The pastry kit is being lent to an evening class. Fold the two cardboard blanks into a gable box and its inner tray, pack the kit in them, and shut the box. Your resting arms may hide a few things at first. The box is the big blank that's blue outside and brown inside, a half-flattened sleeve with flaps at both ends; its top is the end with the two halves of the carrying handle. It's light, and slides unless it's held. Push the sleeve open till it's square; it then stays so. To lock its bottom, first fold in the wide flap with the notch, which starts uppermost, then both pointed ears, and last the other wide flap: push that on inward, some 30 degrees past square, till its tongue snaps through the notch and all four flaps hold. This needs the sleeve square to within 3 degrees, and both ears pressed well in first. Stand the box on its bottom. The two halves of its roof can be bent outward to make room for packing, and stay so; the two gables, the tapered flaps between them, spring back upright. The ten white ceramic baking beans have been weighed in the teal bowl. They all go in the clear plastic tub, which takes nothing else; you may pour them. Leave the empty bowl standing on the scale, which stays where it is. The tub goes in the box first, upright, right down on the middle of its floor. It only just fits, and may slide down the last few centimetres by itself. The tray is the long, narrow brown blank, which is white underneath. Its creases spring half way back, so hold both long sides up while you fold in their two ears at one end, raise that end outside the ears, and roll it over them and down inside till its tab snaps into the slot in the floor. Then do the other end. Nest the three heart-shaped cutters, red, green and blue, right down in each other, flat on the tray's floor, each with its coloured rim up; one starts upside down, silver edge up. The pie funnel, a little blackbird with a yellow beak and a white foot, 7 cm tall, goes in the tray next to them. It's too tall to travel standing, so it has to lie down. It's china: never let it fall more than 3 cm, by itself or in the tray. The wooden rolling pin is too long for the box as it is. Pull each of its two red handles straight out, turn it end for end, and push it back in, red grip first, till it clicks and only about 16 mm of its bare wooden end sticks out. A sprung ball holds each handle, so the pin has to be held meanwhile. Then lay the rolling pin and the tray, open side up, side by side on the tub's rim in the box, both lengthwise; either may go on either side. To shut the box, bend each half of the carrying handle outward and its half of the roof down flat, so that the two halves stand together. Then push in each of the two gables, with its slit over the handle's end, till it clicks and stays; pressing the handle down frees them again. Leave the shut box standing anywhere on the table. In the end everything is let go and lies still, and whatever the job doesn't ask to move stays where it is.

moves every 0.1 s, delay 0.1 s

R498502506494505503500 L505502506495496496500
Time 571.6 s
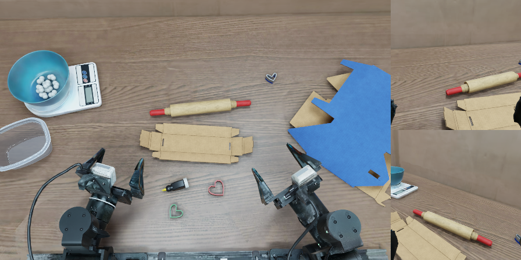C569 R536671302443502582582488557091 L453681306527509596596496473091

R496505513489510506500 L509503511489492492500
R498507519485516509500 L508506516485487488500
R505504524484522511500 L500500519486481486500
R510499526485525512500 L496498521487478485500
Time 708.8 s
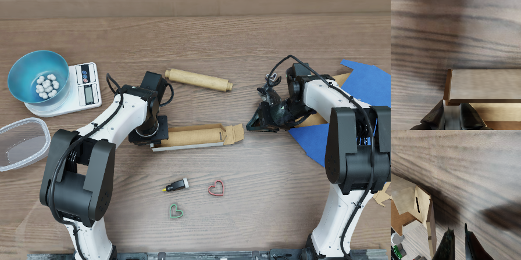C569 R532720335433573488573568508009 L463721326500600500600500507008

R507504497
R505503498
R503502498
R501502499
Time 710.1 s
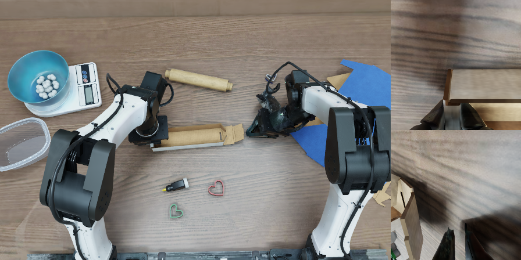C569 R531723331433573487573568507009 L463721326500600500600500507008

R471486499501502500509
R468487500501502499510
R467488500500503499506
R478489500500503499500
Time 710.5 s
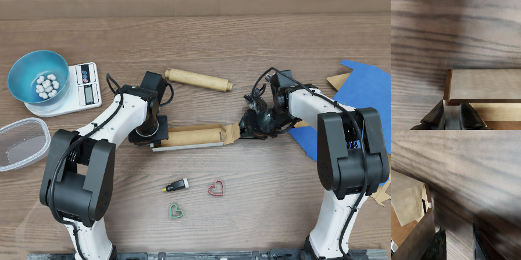C569 R522722331433573487573568508021 L463721326500600500600500507008

R487490499
R500483504502502500500
R508476508504501500500
R507472505504500500509
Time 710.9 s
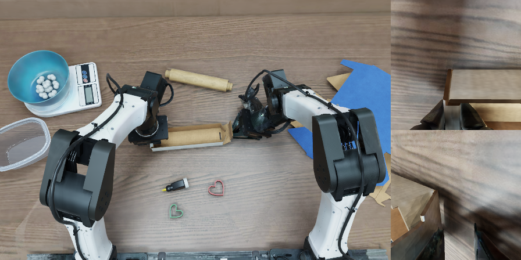C569 R520722330433573487573568505023 L463721326499600500600501507008

R504469505504500500509
R500471509507499501500
R497474512508499502500
R488475510508498502506
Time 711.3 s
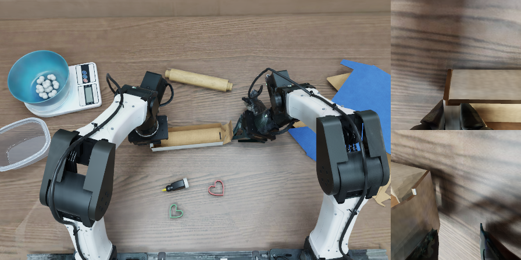C569 R522721328435574484575566501031 L463721326499600500600501507008

R479475507507498502506
R475479506506499503508
R471483504504499503506
R476485504504500503500
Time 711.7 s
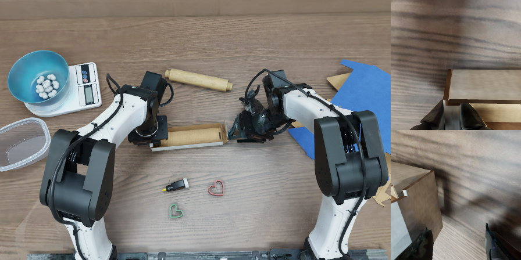C569 R520721328436575484576565503040 L462721326499600500600501508008

R482484507504501503500
R485484510506501504500
R487484509505501504500 L503500499
R487484505504500504500 L503500499
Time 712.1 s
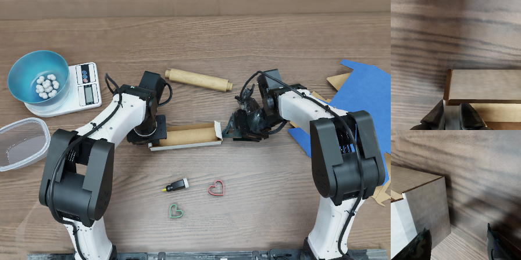C569 R518721329436575487576565504041 L461721326498600500600502508008

R484483503503499503495 L503500499
R482483503504499503495 L503500499
R479482503504498502500 L503500499
R478481503504498502500 L503500499
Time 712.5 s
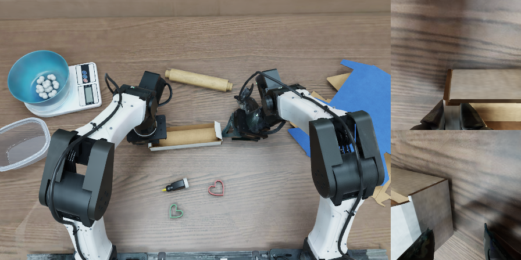C569 R517721330436576487576565503037 L461721326498600500600502508008

R477481503504498502495 L504500499
R476482503504499502495 L504500499
R477481504504499503494 L504500499
R478480504504499504500 L504500500
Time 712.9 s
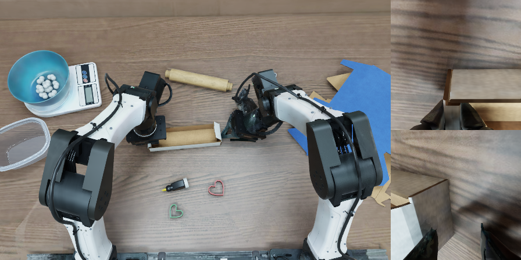C569 R516722329439578487578562503031 L461721326497600500600503508008

R479480504504498505500 L504500500
R479479504504498505500 L504500500
R479479504505497506500 L504500500
R479479504505497506500 L504500500
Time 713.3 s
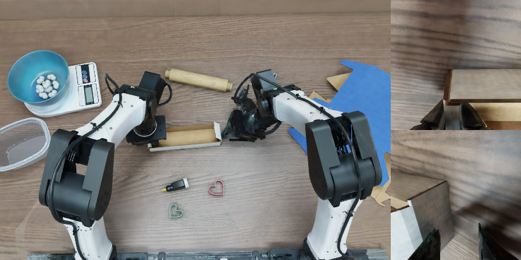C569 R516722329440579488579561502029 L461721326497600499600503508008

R480480504504497506500 L504500500
R480479504504497506500 L504500500
R480479504504497507500 L504500500
R479479504504497507500 L503500500
R480479504504497507500 L503500500
R480479504504497507500 L503500500
R480479504504497507500 L503500500
R500500500500500500500 L503500500
L503500500
L503500500
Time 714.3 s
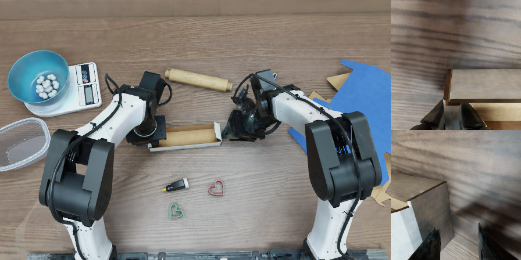C569 R516722329441580488580560502028 L461721326498600499600503509008

R498499500 L502500500
R498499499
R505496503501499506500
R512493507503498511500
R516491508504498511500
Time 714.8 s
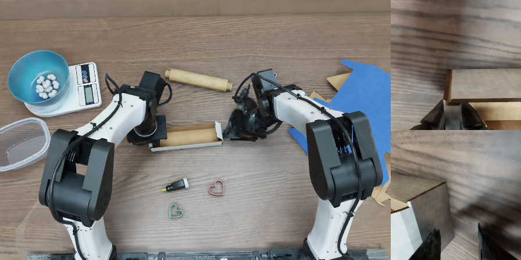C569 R518722330440579489579561502028 L463721325500600499600500509008

R515490506503497510500 L494500501501501503500
R511492504502497507500 L487500503501500506500
R509487503503497505500 L484500503502499507500
R508482505504497503500 L484500504502498507500
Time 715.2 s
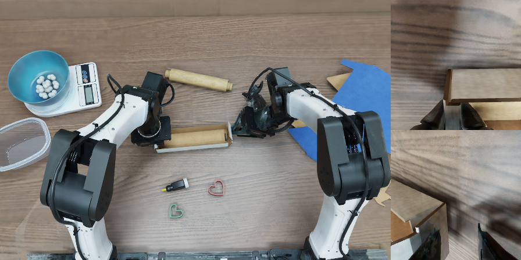C569 R522720332434575490575567505028 L466721325506600498600494507008

R506481503503498502500 L485500503502498507500
R503479504503498502500 L487500503501498506500
R502481506503499502500 L489500502501498505500
R502482509505500502500 L492500501501499503500
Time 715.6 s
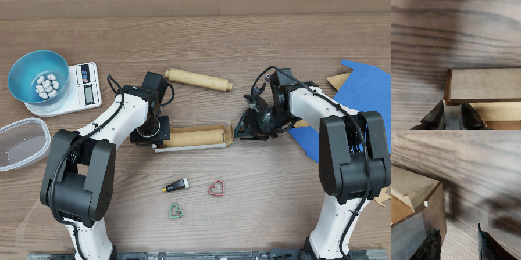C569 R523719329434574485574567504028 L464721325502600499600498507008

R502483510506500502500 L496500500
R502484510505500502500
R502484509505500502500
R502484510505500502500
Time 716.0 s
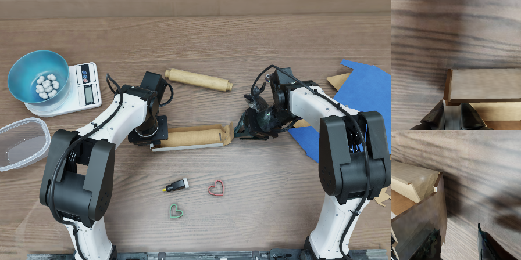C569 R523718329434574485574567504028 L463721325500600499600500507008

R502486509505500502500
R501490506504500501500
R500495502
hold
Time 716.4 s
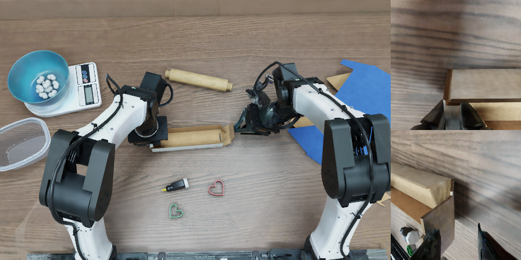C569 R523715332433573489573568507028 L463721325500600499600500507008

hold
hold
R496503495499501499505
R491506491499502499505
R487506489498502499506
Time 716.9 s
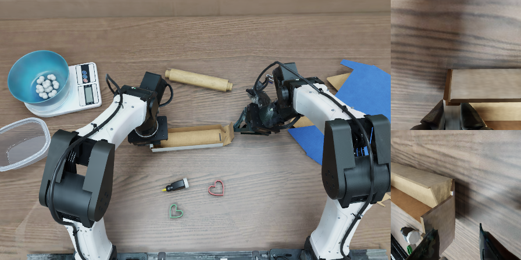C569 R523714332432573490573568508031 L463721325500600500600500507008

R483507486495502498500
R481510486494501498506
R481512487494501498505
R484513490495502498505
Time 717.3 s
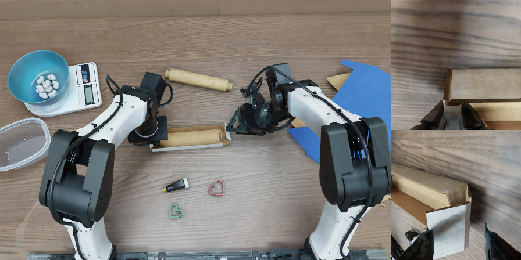C569 R519714332432573491572569508039 L463721325500600500600500507008

R486513493496503498500
R492514492496503498500
R496514490494503497500
R498514489494502497500
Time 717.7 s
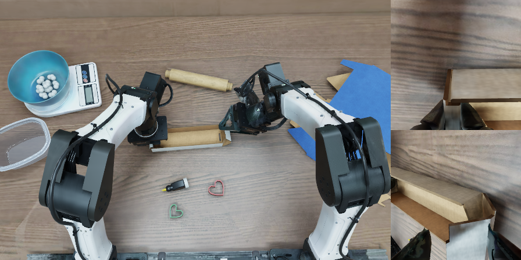C569 R515714333431572493572569508042 L462721325500600500600501507008

R495513489495501497495
R492512489496500496495
R490512489496499496495
R488511489497499496500
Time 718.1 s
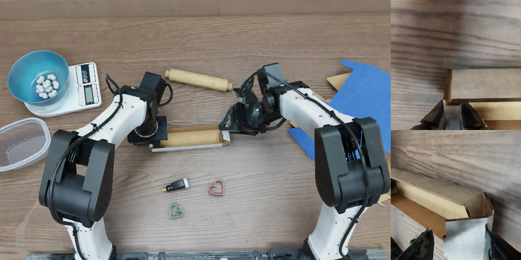C569 R514714332432573493573568507037 L462721325499600500600501507008

R488512490496500496491
R487512490496501495492
R490511490496501496500
R492512490496500497500
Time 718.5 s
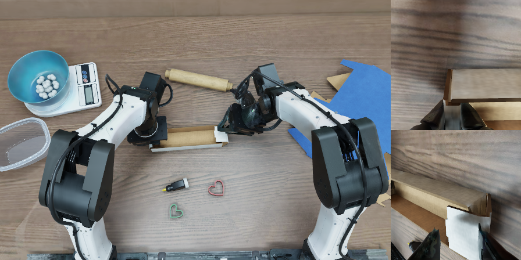C569 R512714332434574493574567507029 L462721325499600500600501507008

R495513491496500497500
R496513491496500497500
R496513491496500497500
R496513491496500497500
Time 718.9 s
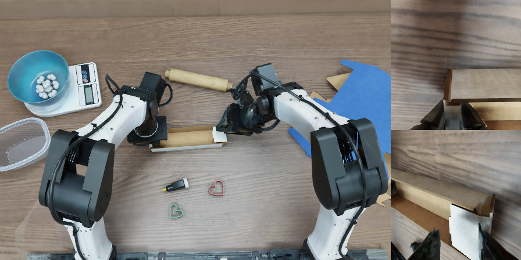C569 R512714332434574493574567507029 L462721325499600500600501507008

R497513491496500497500
R500513491496500496500
R503513492496501496500
R504512493496501497500
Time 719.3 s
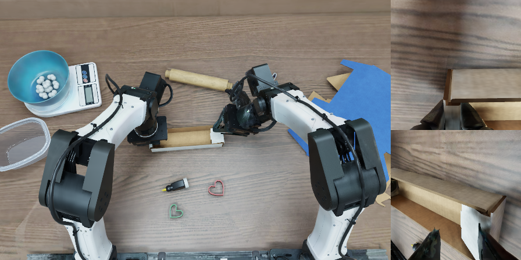C569 R509714331433574492574567507028 L462721325499600500600501507008

R504512493496501497500
R504512493497500497500
R504512494497500497500
R504511494497500497500
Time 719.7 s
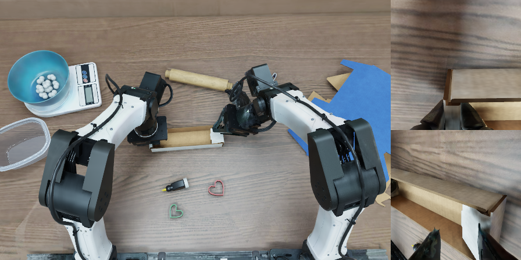C569 R509714331434574492574567507028 L462721325499600500600501507008

R504512494497500497500
R504511494497500497500
R504511494497500497500
R504511494497500497500
R504511494497500497500
R504511495497500497500
R504511495498500497500
R504511495498500497500
R502509496498500491500
R501507496498500484500
R502507499499500478495
R504507502501501475495
R507503511504502475491
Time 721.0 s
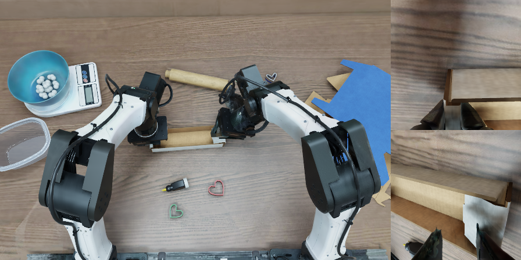C569 R508716327446583488583555506025 L463721325501600499600500507008

R509498518507503475493 L497500501
R508495520508503476495 L497500501
R507493520509503476500 L497500501
R507493521508503484500 L497500501
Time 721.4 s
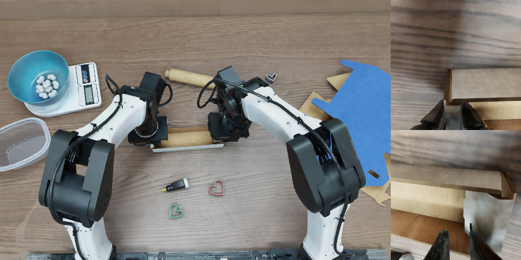C569 R509718326470594487595531508016 L463721325501600499600499507008

R507492521507504491500 L498499501
R506488519506504497500 L498500501
R505485516505503499500 L498500501
R504485516505502499500 L498500501
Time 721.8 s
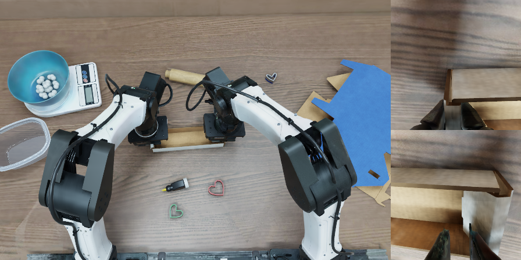C569 R509719326480597488597521509015 L463721325501600499600499507008

R503485516506502500500
R504487516506502500500
R506488516506503500500 L498500501
R508488516506503501507
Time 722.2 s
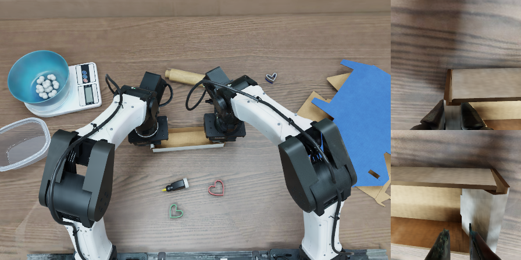C569 R510718326481597488598520509015 L463721325501600499600499507008

R510489515506502500507
R512489514505502500513
R514490514505502500510 L498500500
R514491515505502505512 L497500500
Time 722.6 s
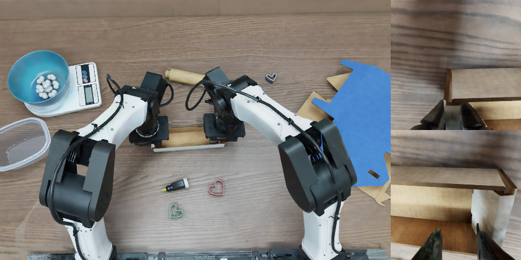C569 R509718326480597488597521509028 L464721325501600500600499507008

R515493515505503511508 L496500500
R516495515504503515500 L496500500
R518497514503503517500 L497500500
R518499513503503512500 L497500500
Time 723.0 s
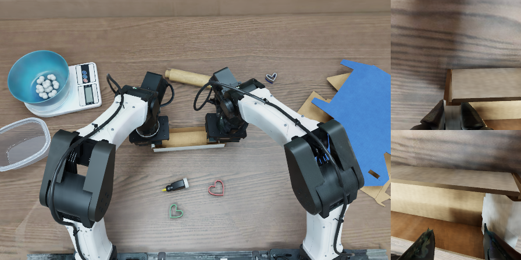C569 R507718326466593488593535508037 L464721325501600500600499507008

R519499512502502505500 L497500500
R520500512503502499500 L497500500
R517501512503503498500 L497500500
R515502512503503499500 L497500500
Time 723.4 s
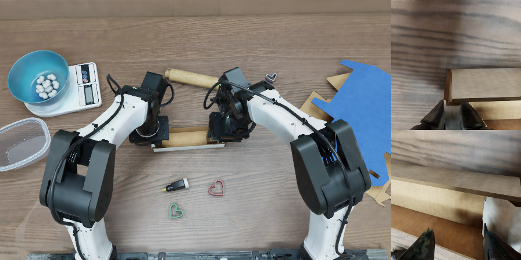C569 R507718326457589488589544508037 L464721325501600500600499507008

R514502512503503499495 L497500500
R513502511503503498495 L498500500
R514502511502504497490
R514502511502504496493
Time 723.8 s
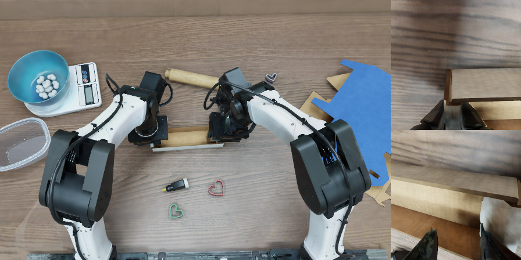C569 R507718326456589488589545509030 L463721326501600500600499507008

R513502511502503497500
R512501511502503497500
R512501511502503497500
R512501511502503497500
R512501511502503497500
R511501511502503497500
R510501511502503498500
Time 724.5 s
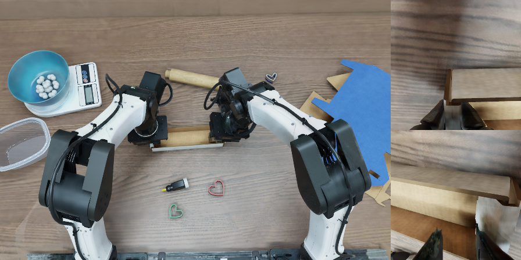C569 R507718327457590489589544508025 L463721326501600500600500507008

R509501510503502497500
R508502507502502497500
R508502506502501497500
R508502506502501497500
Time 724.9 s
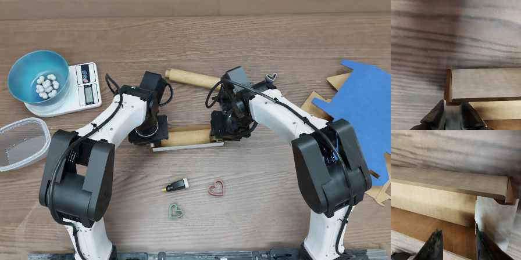C569 R508718327456589489589545507025 L463721326501600500600499508008

R508502506502501497500
R508502506502502497500
R508502506502502497500
R508502506502501497500
R508502506502501497500
R508502506502501497500
R508502506502502497500
R508502506502502497500
R504502504502501490500
R501502503503501483500
R501498504505501476495
R501495504506501473495
R500489505506501475490
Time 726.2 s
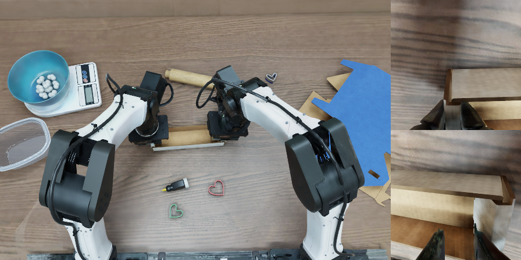C569 R509719327471595489595529508021 L463721326501600501600499507008

R499484506506501478492
R497482507506501486495
R495481507506500493500
R493485505505500498500
